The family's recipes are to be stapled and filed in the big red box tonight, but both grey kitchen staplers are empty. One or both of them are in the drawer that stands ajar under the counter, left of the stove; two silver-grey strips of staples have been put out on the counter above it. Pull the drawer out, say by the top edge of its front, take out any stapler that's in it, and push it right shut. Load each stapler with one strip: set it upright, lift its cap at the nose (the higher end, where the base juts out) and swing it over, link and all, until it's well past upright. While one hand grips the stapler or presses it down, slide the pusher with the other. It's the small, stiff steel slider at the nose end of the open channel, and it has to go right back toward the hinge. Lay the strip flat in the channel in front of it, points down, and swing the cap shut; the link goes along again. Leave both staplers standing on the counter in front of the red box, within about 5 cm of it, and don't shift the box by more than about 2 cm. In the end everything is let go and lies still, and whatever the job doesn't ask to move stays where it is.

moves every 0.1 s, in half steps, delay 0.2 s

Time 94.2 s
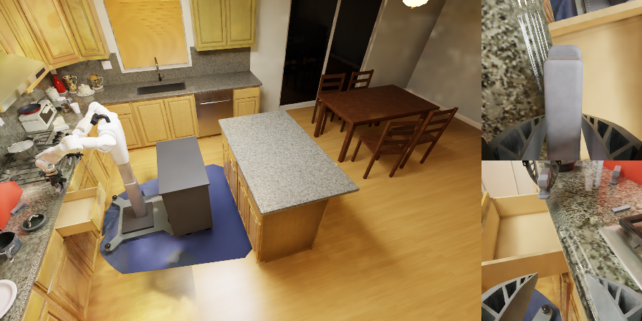C539 R122844653504550414400500496047e142771783 L134850582500600498600501510027e205739587

L443538494
L465532499
L487520500e487520496
L496508499500500500516e500512494
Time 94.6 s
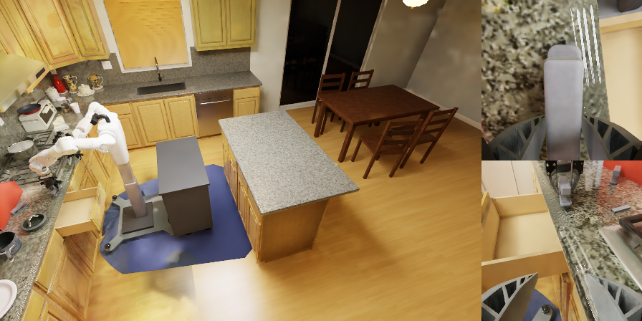C539 R122844653504550414400500496047e142771783 L123856581500600500599500514027e194744589

L498502499502500501516
L496498499500500500514
hold
hold
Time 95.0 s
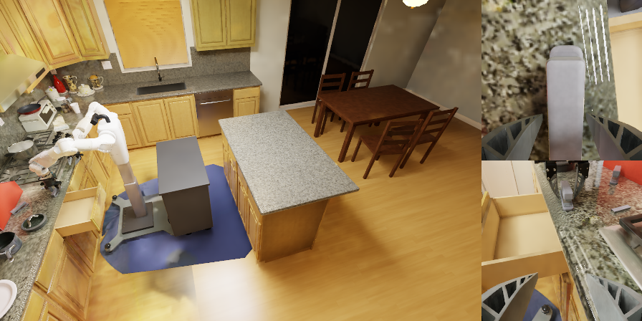C539 R122844653504550414400500496047e142771783 L122857581500600500599500514041e192746588

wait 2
L500472500
L500444500
L496430499
L496430501
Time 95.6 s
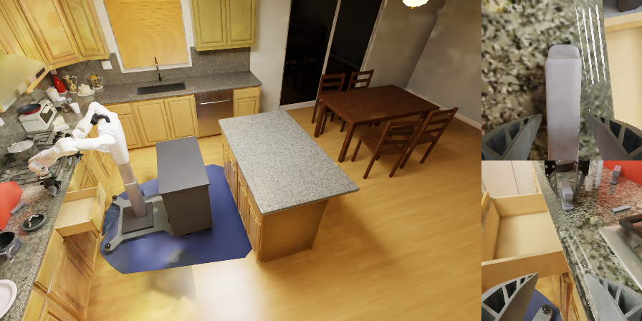C539 R122844653504550414400500496047e142771783 L123852581501600500599499514042e193744589

L496456501
L496484501
hold
hold
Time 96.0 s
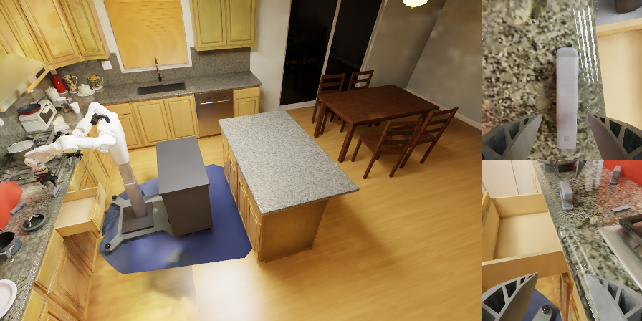C539 R122844653504550414400500496047e142771783 L122844581500600500599500514042e197741589

L530508499496514501496
L558516497493526502500
L553514498496522501500
L554514501494522500494
L561516499491528501495
